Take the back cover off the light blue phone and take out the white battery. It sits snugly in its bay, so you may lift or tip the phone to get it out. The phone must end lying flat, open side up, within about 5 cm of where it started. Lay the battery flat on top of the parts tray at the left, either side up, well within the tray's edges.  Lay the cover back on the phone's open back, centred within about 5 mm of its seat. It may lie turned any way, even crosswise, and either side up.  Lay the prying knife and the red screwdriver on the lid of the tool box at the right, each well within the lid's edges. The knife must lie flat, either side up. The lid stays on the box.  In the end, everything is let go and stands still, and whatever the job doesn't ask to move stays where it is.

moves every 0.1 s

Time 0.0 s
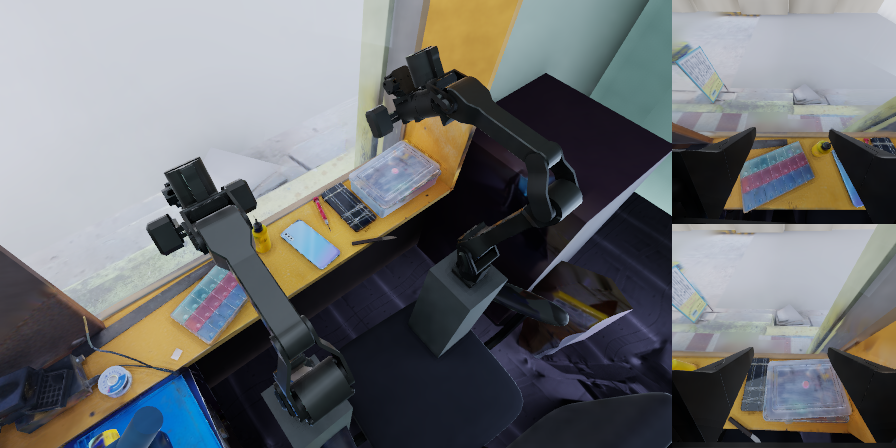C555 R528657442451564560578501562086 L433657367456564563582499558086

R496505497499501499500
R493510494498501499500
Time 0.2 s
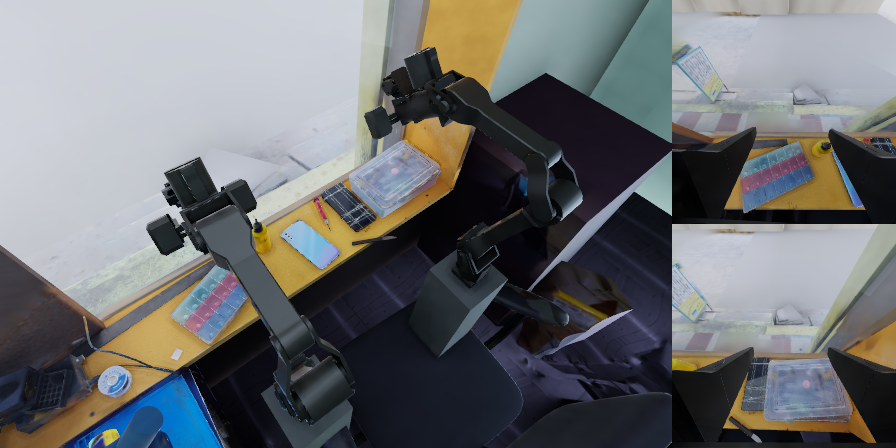C555 R527658441452564560579501562086 L433657367456564563582499558086

R484524487495503497485
R477535482493505495485
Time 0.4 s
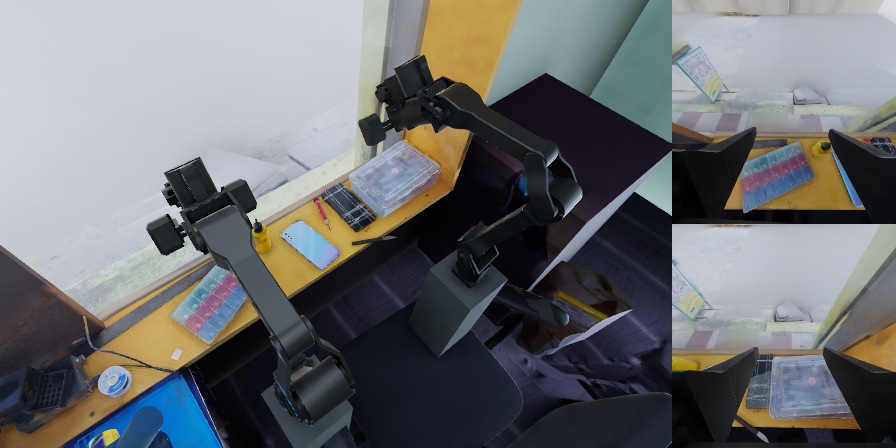C555 R523663437455568558580501560070 L433657367456564563582499558086

R469546475491506494481
R467551473490507493492
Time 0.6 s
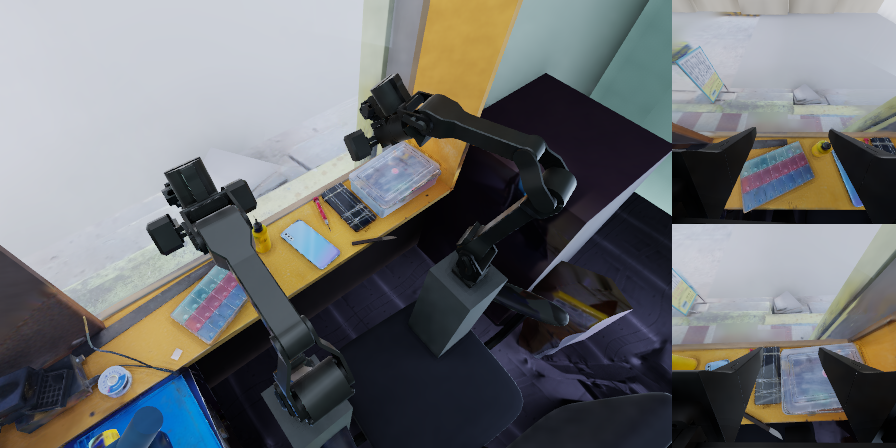C555 R517673432461573556583501556056 L433657367456564563582499558086

R464553470490507493477
R464553470490508493493
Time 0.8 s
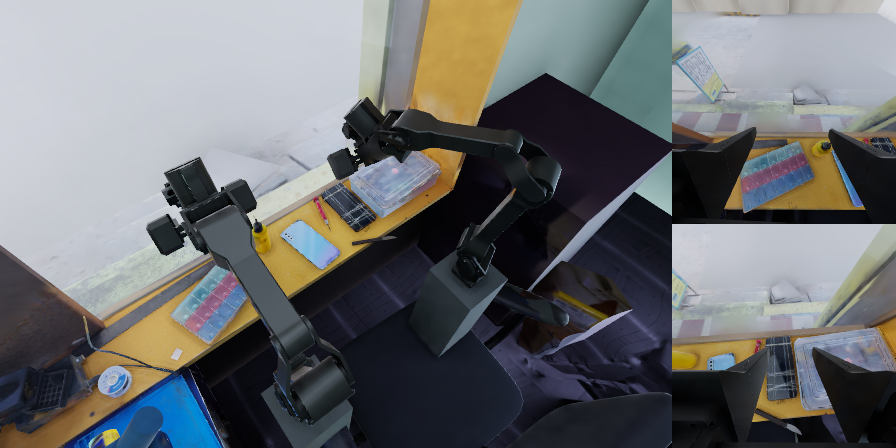C555 R510684426468579553585500552041 L433657367456564563582499558086

R464554473491507493480
R464554475491506494500
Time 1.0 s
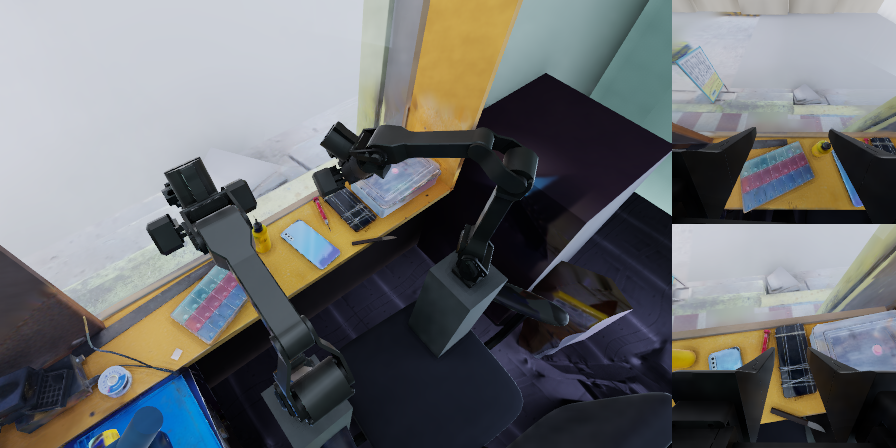C555 R503695420475583549588499548030 L433657367456564563582499558086

R467549482494504497490
R470545488497503499500
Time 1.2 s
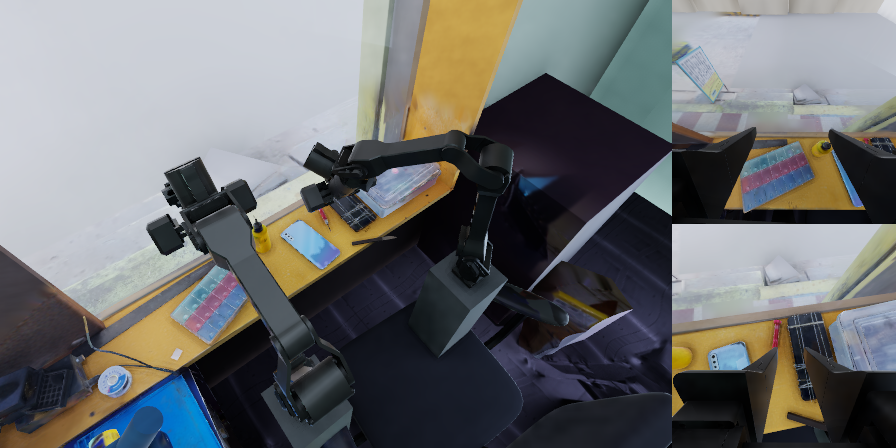C555 R497705417478586547589498546027 L433657367456564563582499558086

R479531495
R487521498
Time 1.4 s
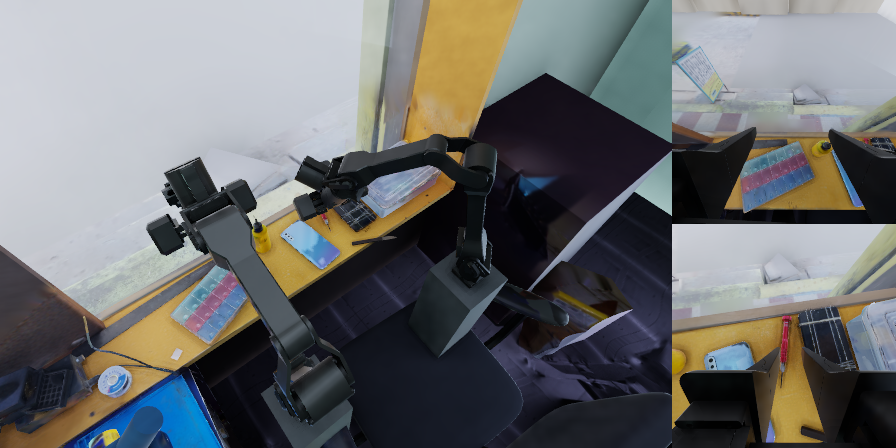C555 R493711416478586547589498545025 L433657367456564563582499558086

R494508500
R498502500
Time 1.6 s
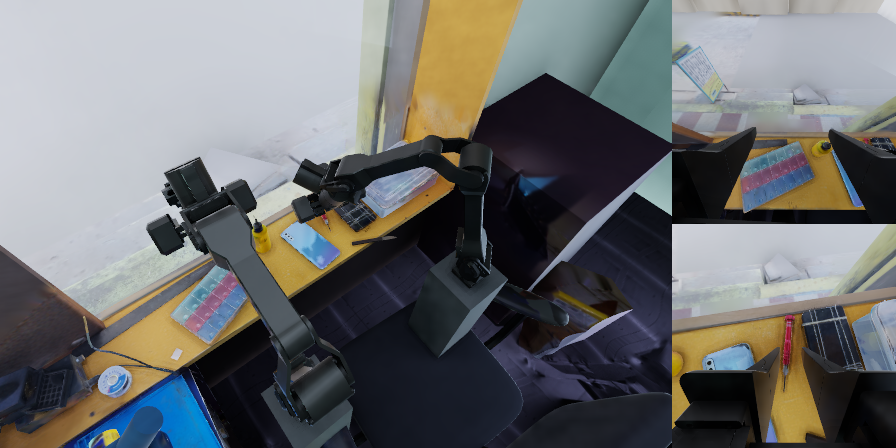C555 R492713416478586547589498545025 L433657367456564563582499558086

hold
hold
R498504501500502500500
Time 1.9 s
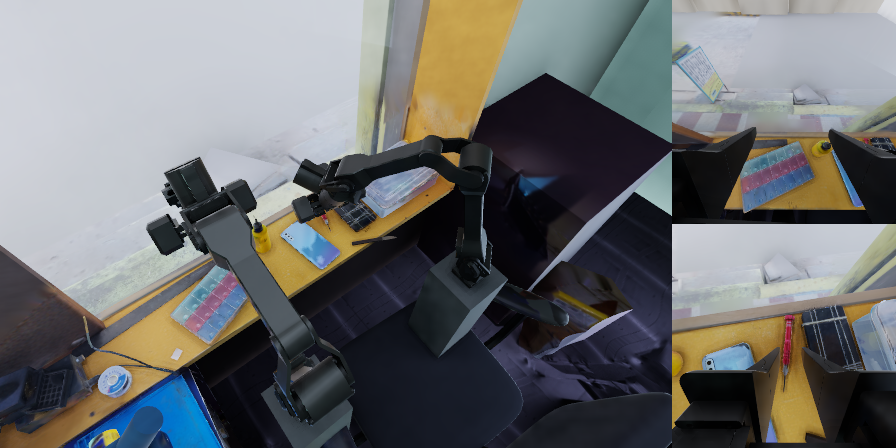C555 R492713416478586547589498545025 L433657367456564563582499558086

R497509503500503500500
R496516506500505500500
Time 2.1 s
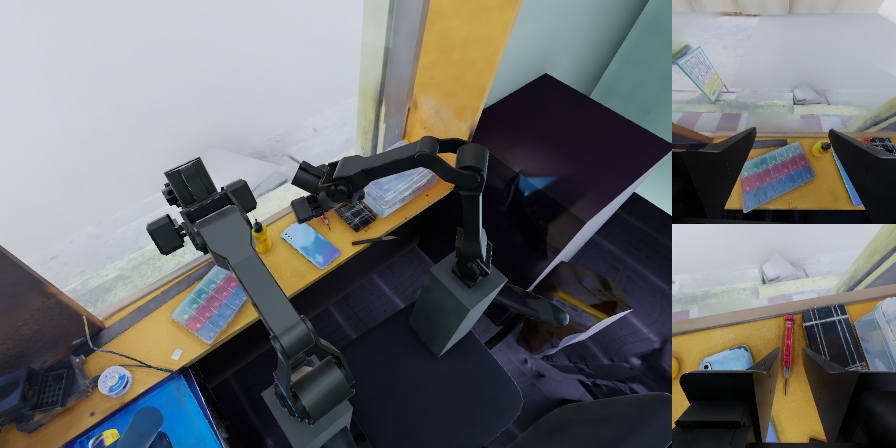C555 R492715416480586547590498543025 L433657367456564563582499558086

R496520507500507500500
R497518506500505500500
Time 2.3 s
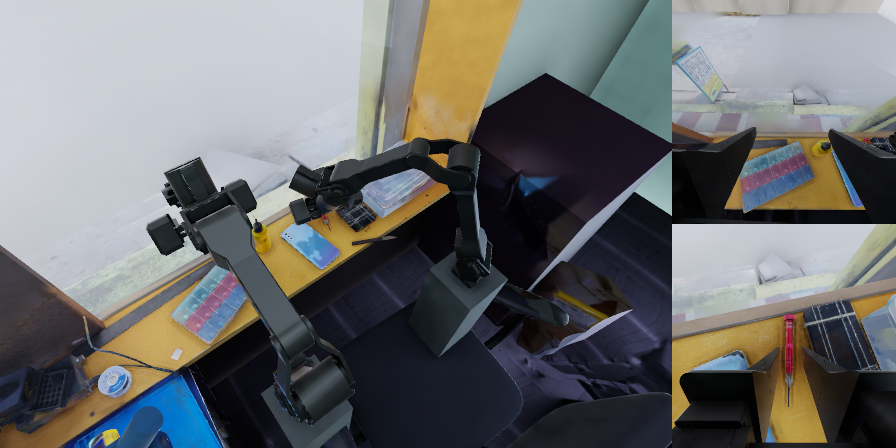C555 R491719418482586548592498538025 L433657367456564563582499558086

R498514504
R499511503
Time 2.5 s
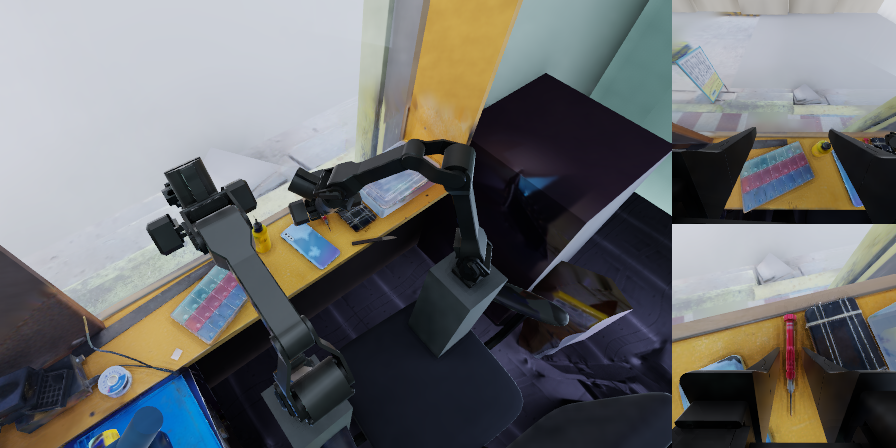C555 R490722419482585549593498537025 L433657367456564563582499558086

R499510502
R500507501
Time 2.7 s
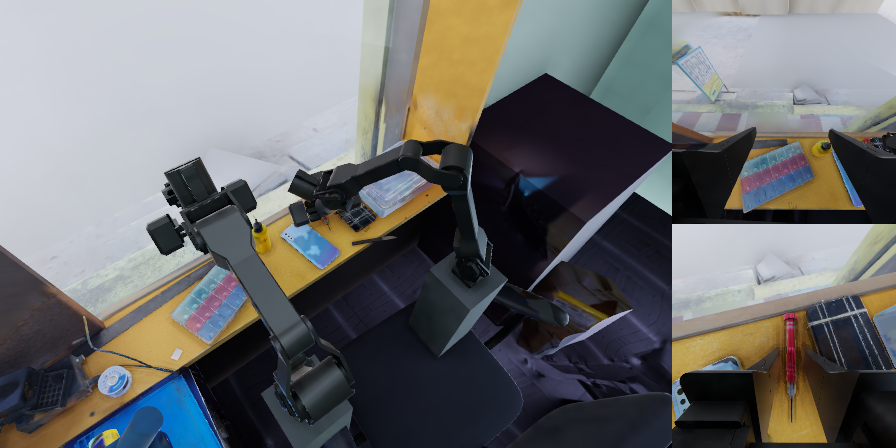C555 R490723419482586549593498537025 L433657367456564563582499558086

R500503500
hold
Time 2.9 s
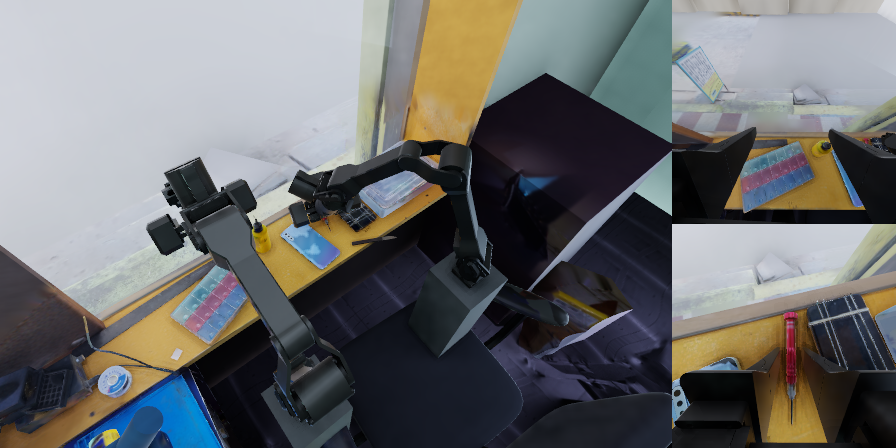C555 R490724419482586549593498537025 L433657367456564563582499558086

hold
R500500500500501500482
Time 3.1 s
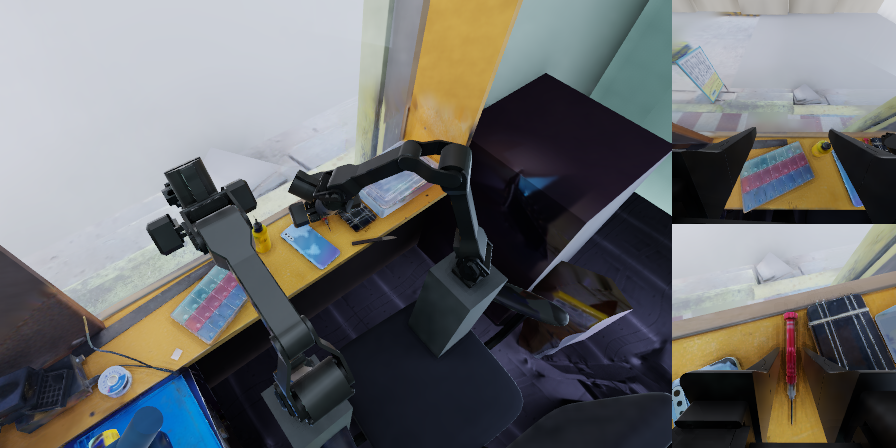C555 R490724419482586549593498537020 L433657367456564563581499558086

R501500500500501500482
R500500500500500500492
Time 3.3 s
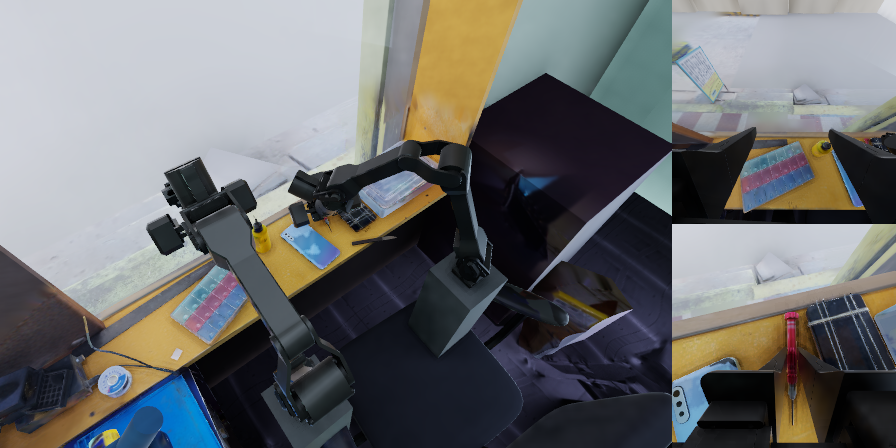C555 R490724419483586549593498537009 L433657367456564563581499558086

hold
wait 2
R501494499
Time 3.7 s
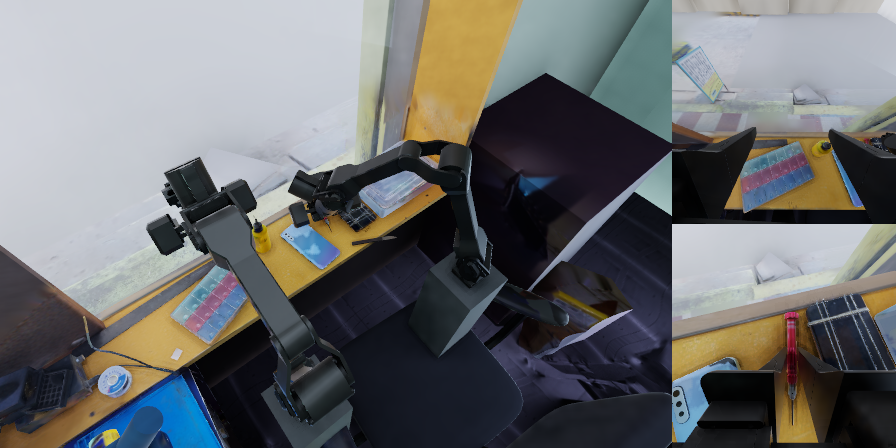C555 R491724419483586549593498537009 L433657367456564563581499558086

R501488497
R502473495 L504503501499500499500
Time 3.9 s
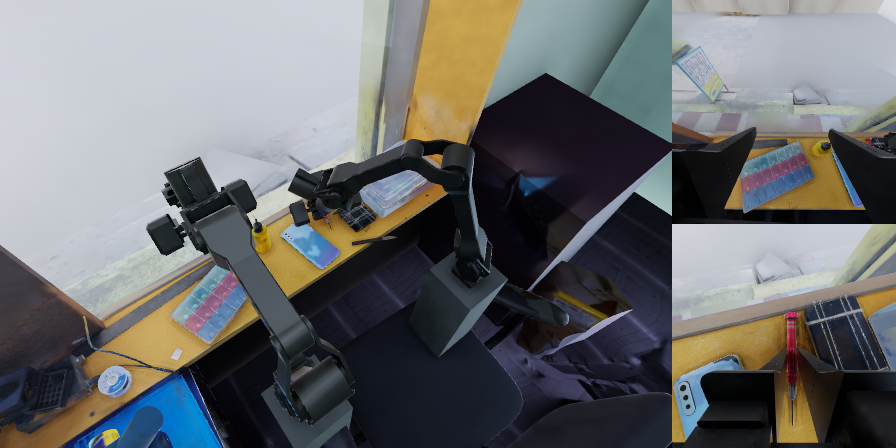C555 R491721418483586548593497537009 L433657368456564563582499558086

R502461492 L509506503497499498500
R507456494500498500500 L520513507494498495500
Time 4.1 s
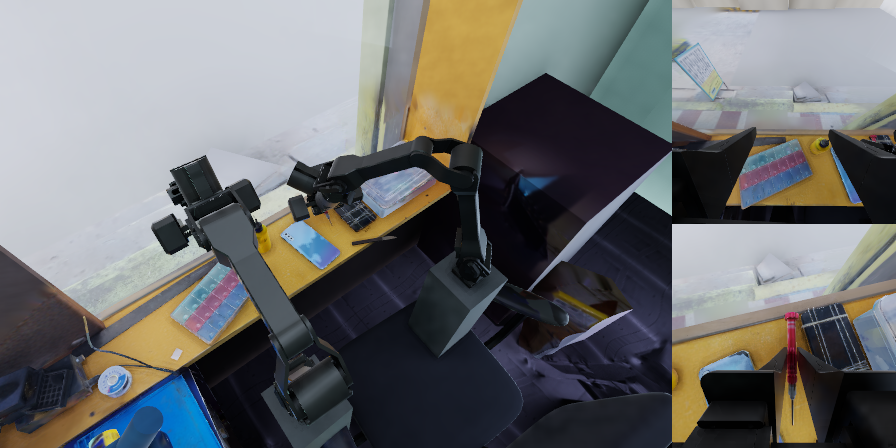C555 R491712417483586549593498538009 L435658368457567561581500558086

R511457496501495500500 L529519509492497493500
R521471506502487499500 L540526513489496490500
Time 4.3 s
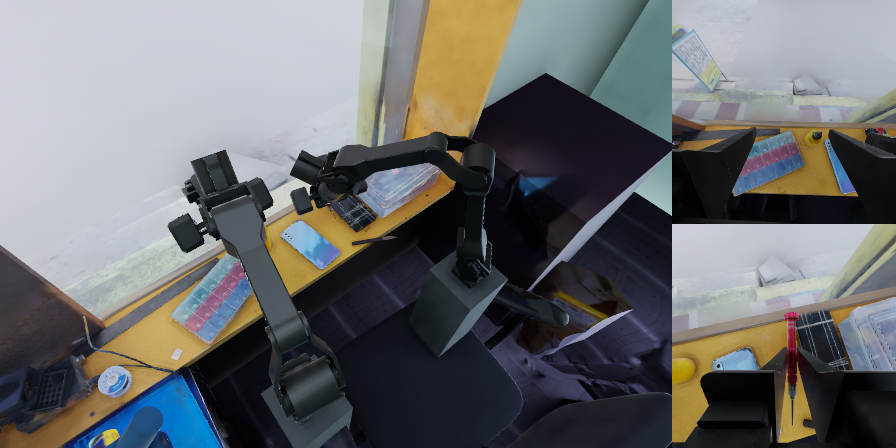C555 R494704416480585548591497542009 L442663371459573555580499560086

R528485515503481497500 L547531515487495489500
R539497525505473496500 L551533517486494488500
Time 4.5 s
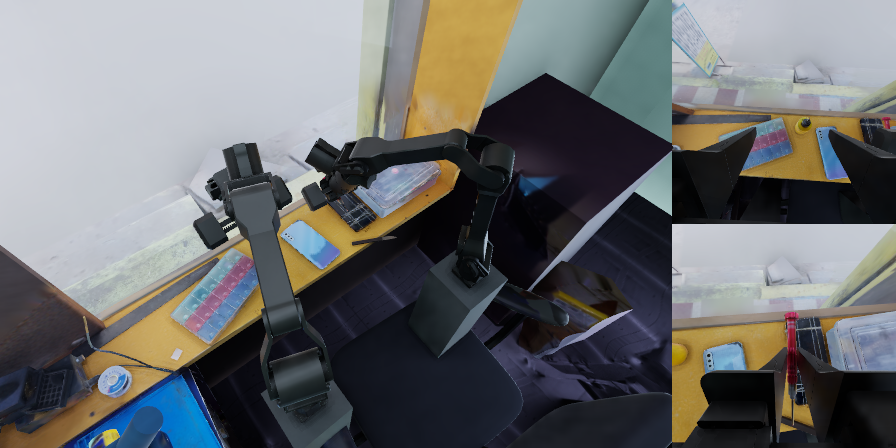C555 R500702420475585546583495555009 L452669374464581547578499563086

R546500530506467496500 L552533516485494488500
R551501533506463495500 L552533517485494488500
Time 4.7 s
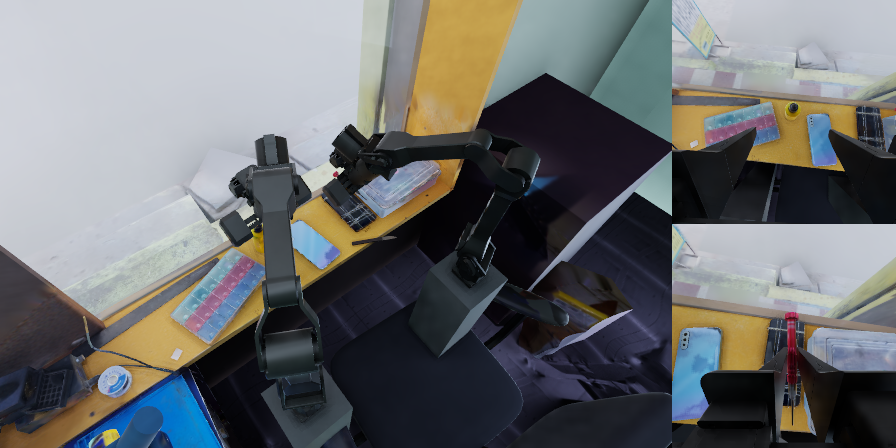C555 R510702427467585542567490573009 L463676377469588536575499567086

R552501533506462495500 L552533517485495488500
R548501529506465496500 L547538517485495487500
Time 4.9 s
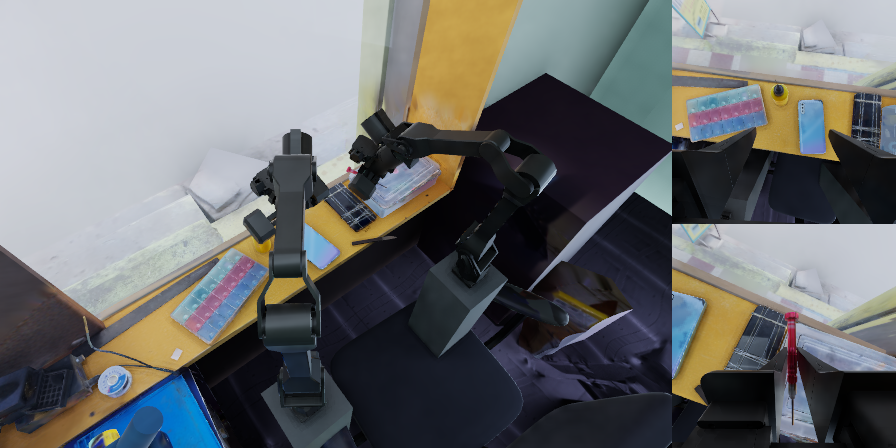C555 R520702433459585534546487588009 L473683381475593526572500569086

R544501527506468497500 L543542518485495486500
R532503520504476497500 L532550519486496486500
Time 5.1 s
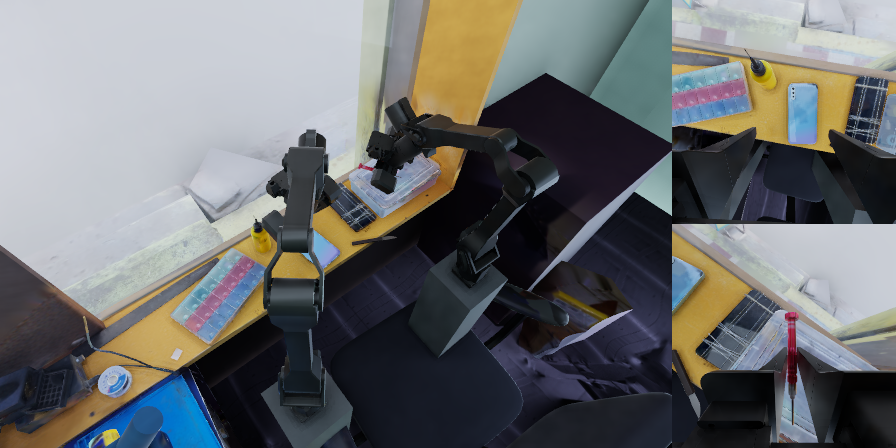C555 R528703438454584528527484595009 L481692384483597515570501572086

R524505515503482498500 L523554520486497487500
R513509508501489499500 L510549517489499489500
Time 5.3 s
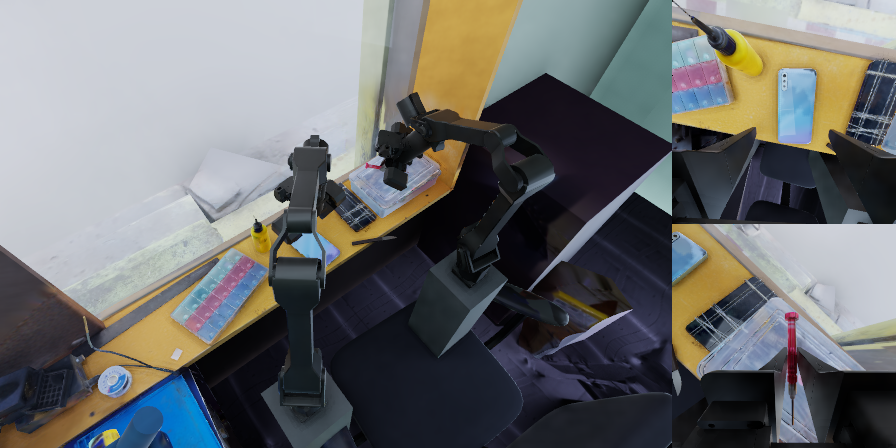C555 R533704441452585524516482597009 L485703388492600505568502573086

R508513505500495500500 L503541514492500491500
R502514501 L499528509495500494500
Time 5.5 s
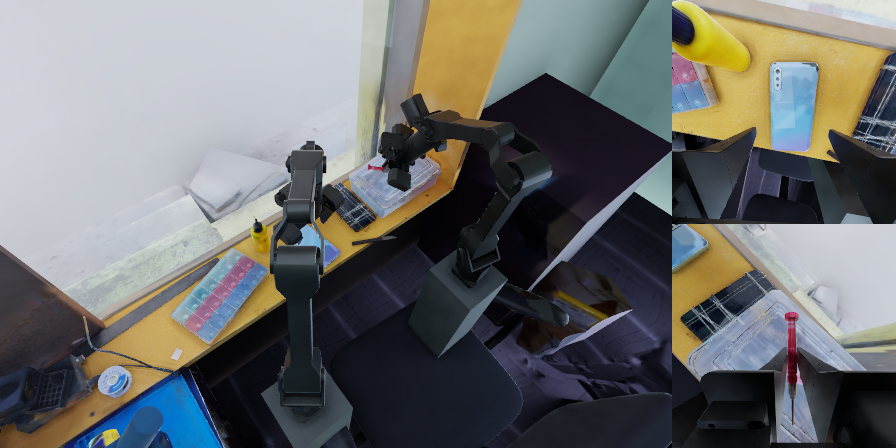C555 R534707441451585522513482598009 L485711390497600500568502573086

R500512500 L500518505496500496500
R500507500 L501508503
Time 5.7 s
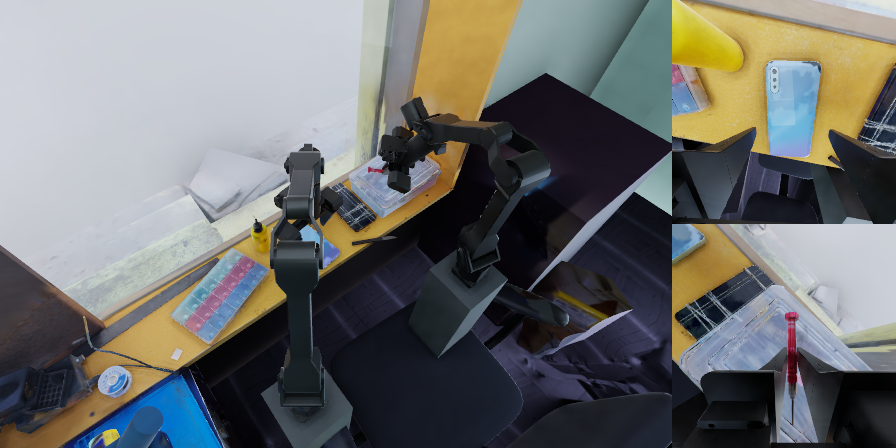C555 R534709441451585522513482598009 L485714391499600498568502573086

R500503500 L500503501
hold
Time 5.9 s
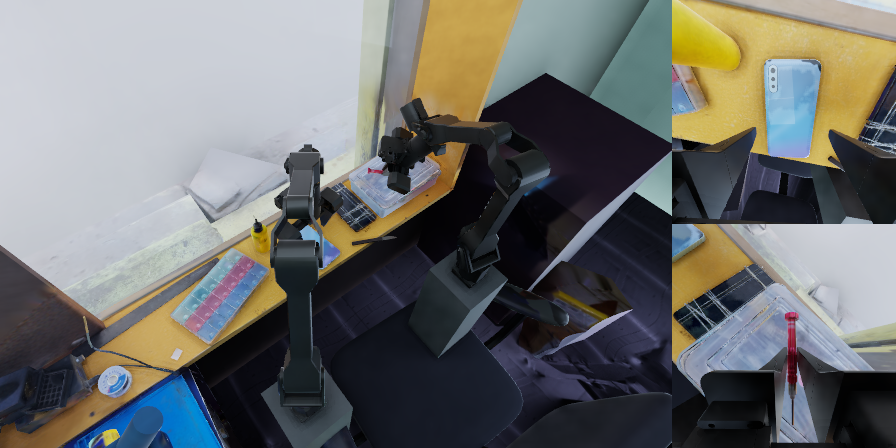C555 R534709441451585522513482598009 L485714391500600498568502573086

hold
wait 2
R500500500500500500516 L498507501501500499500
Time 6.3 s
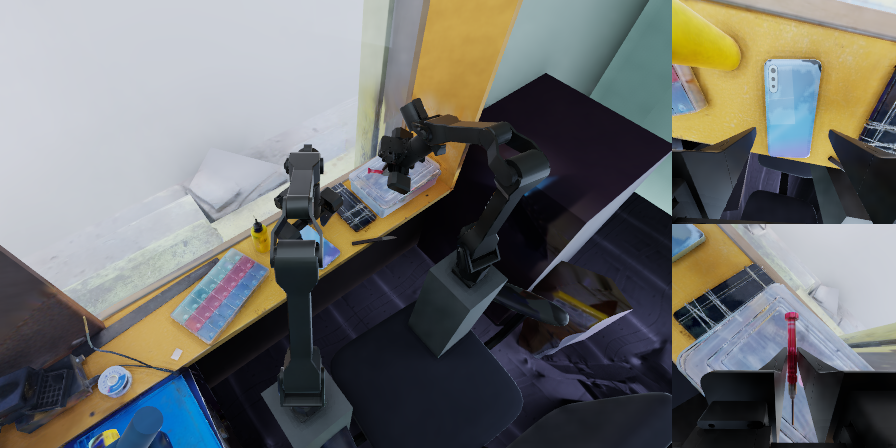C555 R534709441451585522513482598011 L485714391500600498568502573086

R500499500500500500516 L497514501502500498500
R500499500500500500511 L497518500
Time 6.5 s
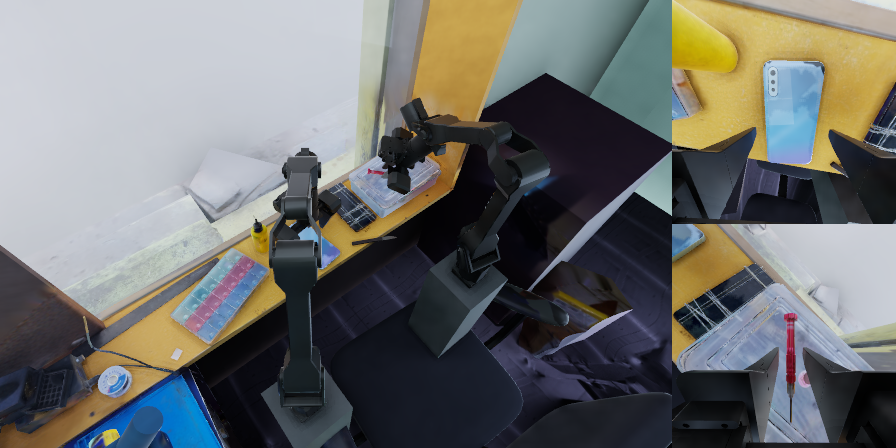C555 R534709441451585522513482598026 L484717391501600499568500573086

L499517500502500499500
R502494499 L500514500
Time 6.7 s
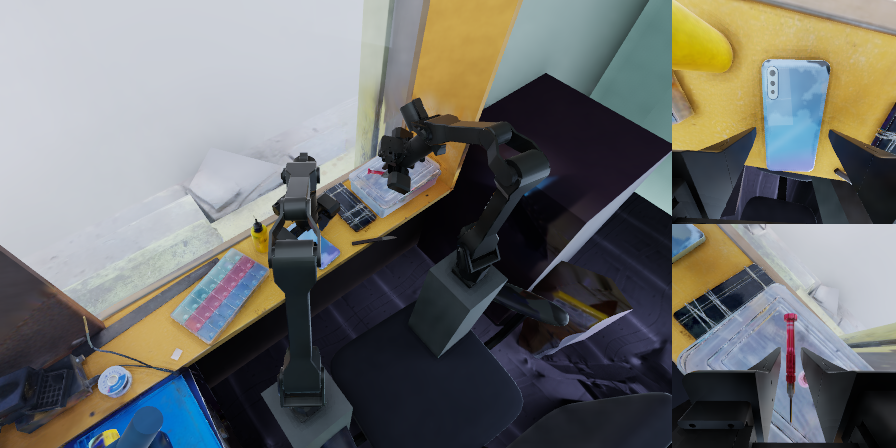C555 R534709441451585522513483598023 L483721391502600501568499573086

R504487498 L500513500
R508478492498503499509 L500507500
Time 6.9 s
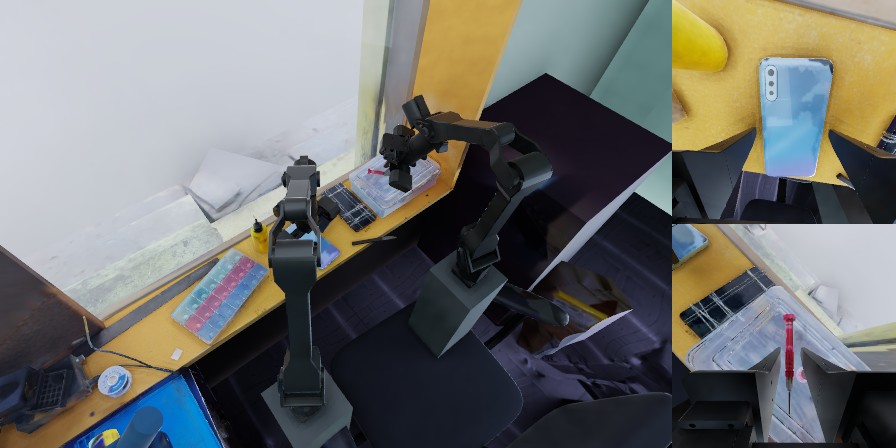C555 R535706440452585522514483598025 L483723391502600501568498573086

R510471487497507497509 L500503499
R508474474490516494532
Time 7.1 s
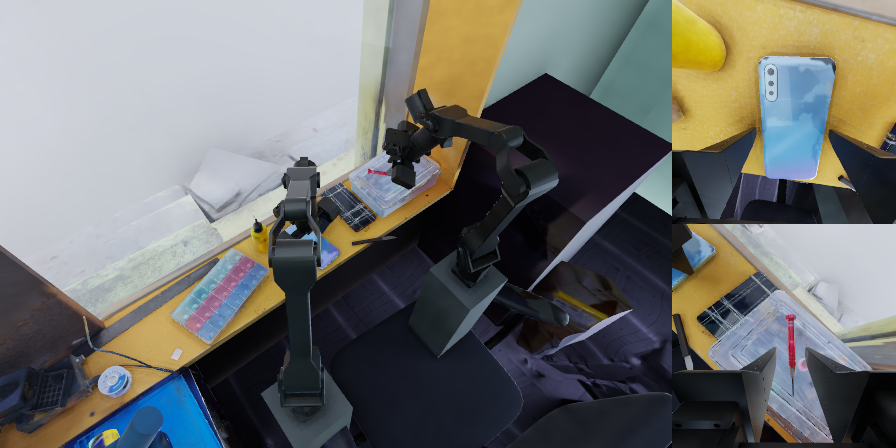C555 R537700437455587522519486597038 L483723391502600501568498573086

R505480465485525492526
R503485464484527491536
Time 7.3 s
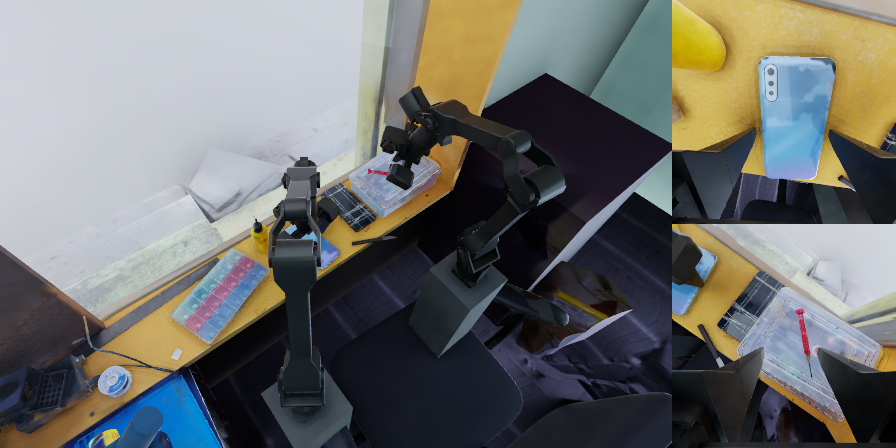C555 R537696430465592519536494593065 L483723391502600501568498573086

R502487468486524492518
R501491478491516494518
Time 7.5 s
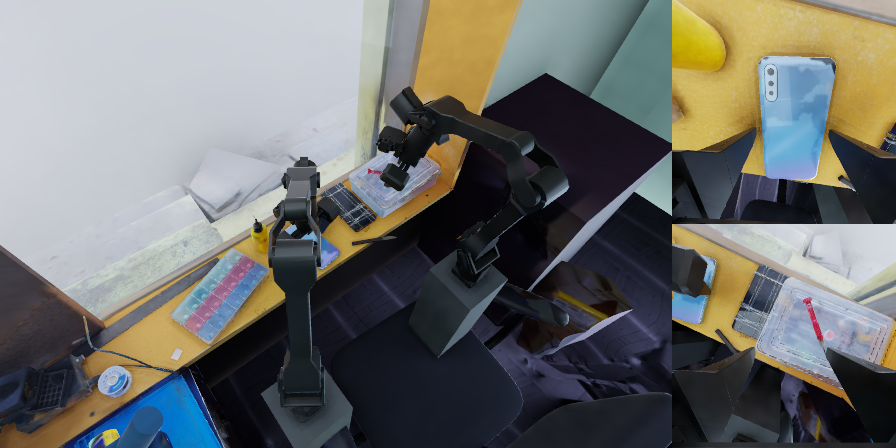C555 R537694424473595516549499587083 L483723391502600501568498573086

R501494486494511496500
R501497494497505498500
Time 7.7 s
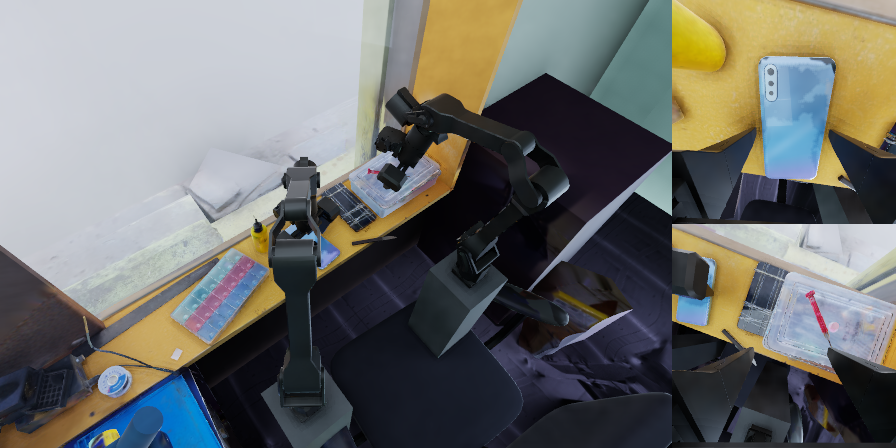C555 R538692422476596515554500584086 L483723391502600501568498573086

R500499498
hold
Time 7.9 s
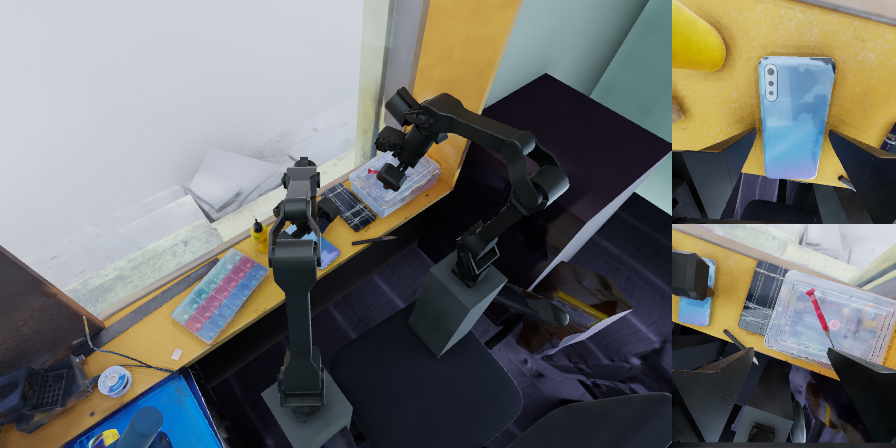C555 R538692422476596515555501583086 L483723391502600501568498573086

hold
hold
L500501500
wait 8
L500500500500500500482
L500499500500500500482
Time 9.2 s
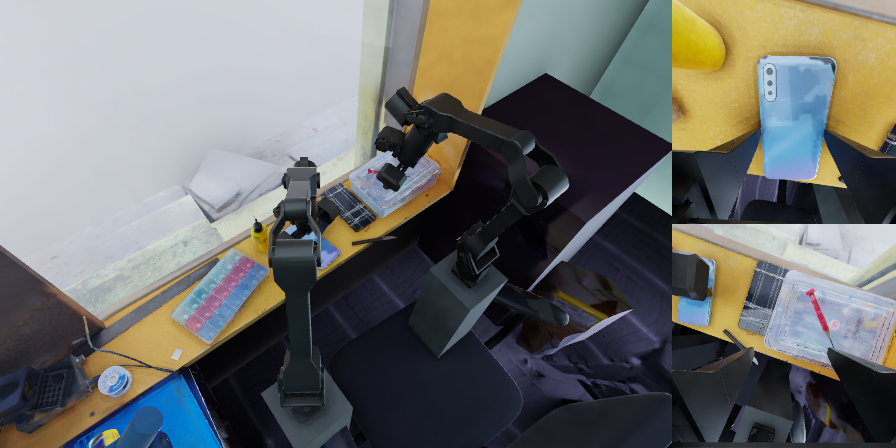C555 R538692422476596515555501583086 L483723391502600501568498573073

L500500500500500500494
hold
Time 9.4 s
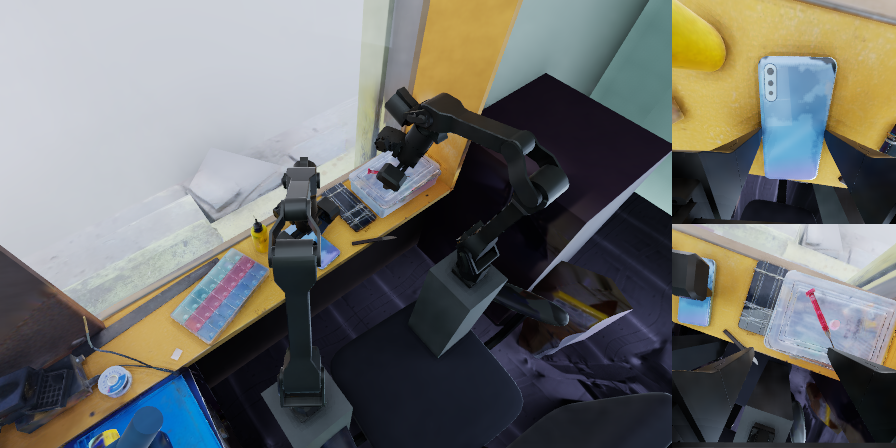C555 R538692422476596515555501583086 L483723391502600501568498573072

hold
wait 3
L500496500
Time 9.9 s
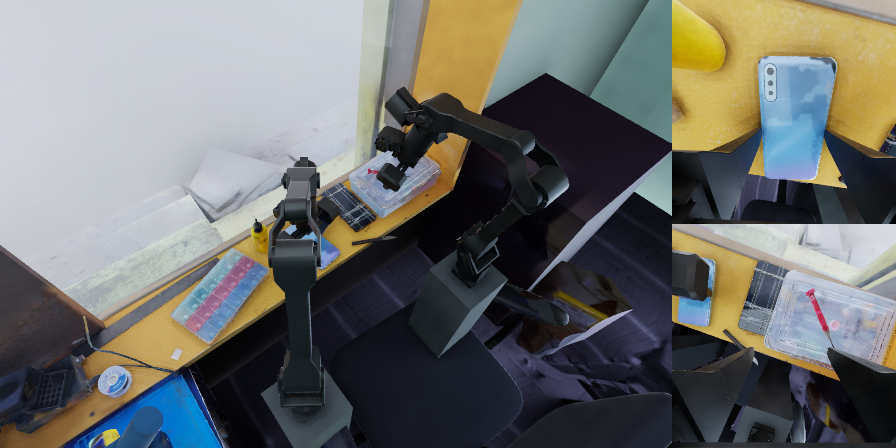C555 R538692422476596515555501583086 L483723391502600501568498573072

L500492500
L500489501
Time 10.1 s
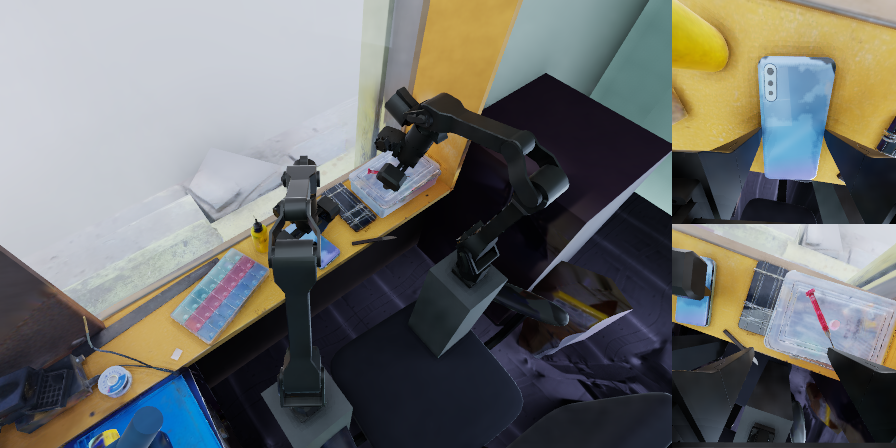C555 R538692422476596515555501583086 L483721391502600501568498573072

L500489501
L500493500
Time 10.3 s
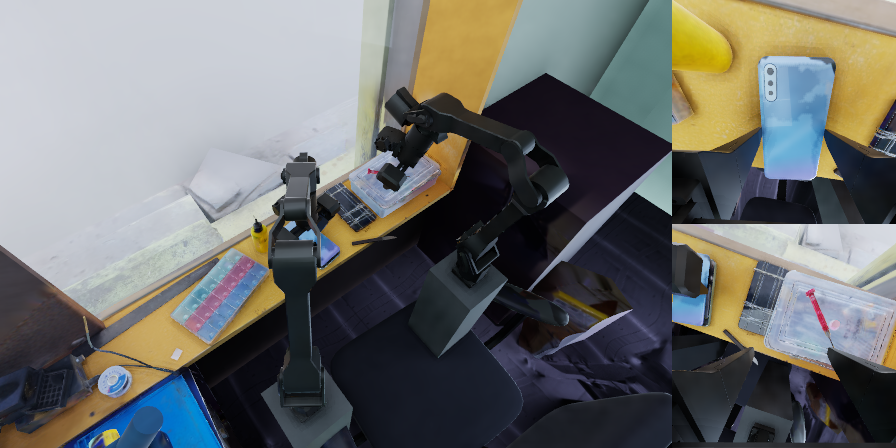C555 R538692422476596515555501583086 L483720391502600501568498573072

L500498500
hold
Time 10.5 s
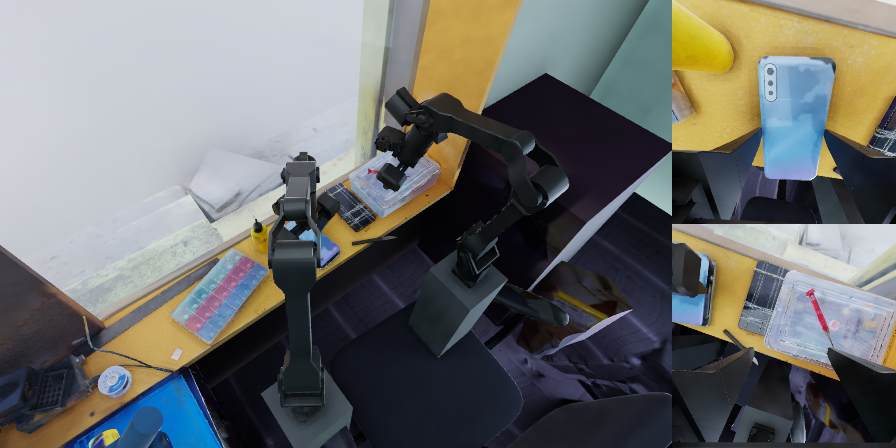C555 R538692422476596515555501583086 L483719391502600501568498573072

hold
L500493499
L500487499
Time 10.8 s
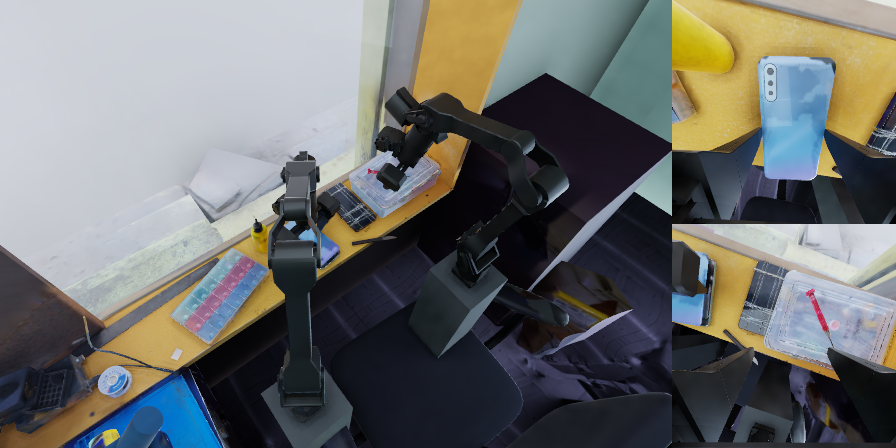C555 R538692422476596515555501583086 L483718391502600501568498573072

L500472494501500502500
L500461490502500504500
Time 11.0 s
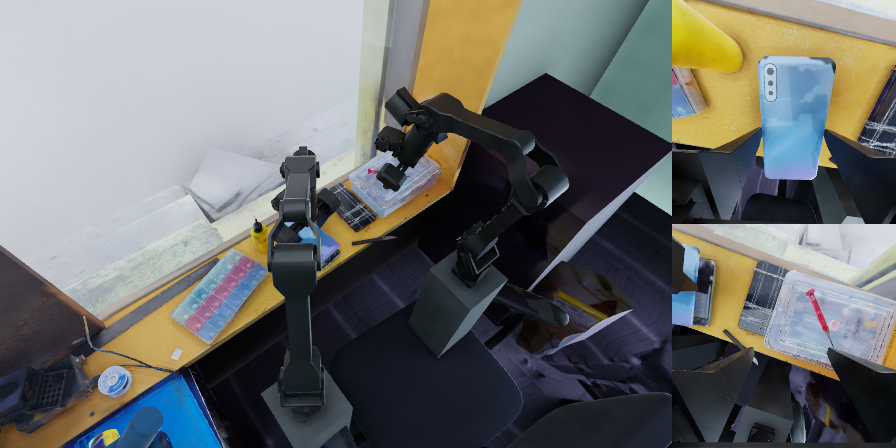C555 R538692422476596515555501583086 L484712390501600502568498573072

L499449481504499507500
L497443475505499509500
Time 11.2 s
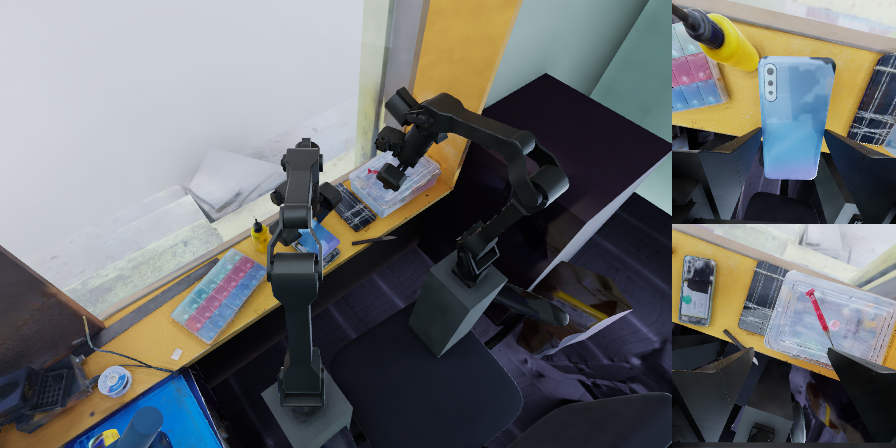C555 R538692422476596515555501583086 L483701386495600505568500573072

L483446470506498509500
L470452468506497509500
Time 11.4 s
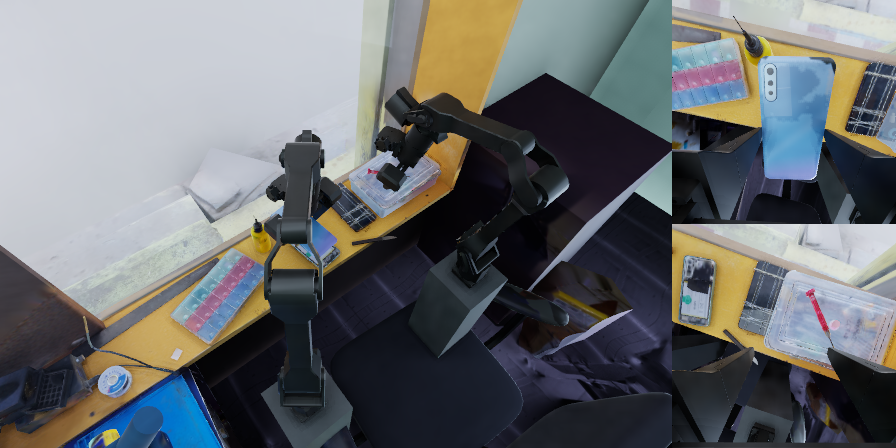C555 R538692422476596515555501583086 L480690380489599509567501574072

R494501497 L457462468505496508500
R488501493500501499500 L452467468504496508500
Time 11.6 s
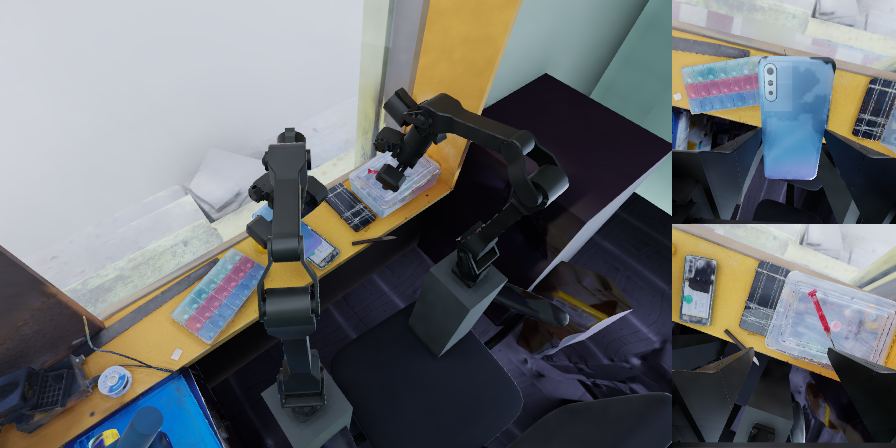C555 R536693421476596515555501584086 L471682374483598512565502576072

R472503484499503498500 L449471469504496507500
R459504477498505498500 L449471469505496507500
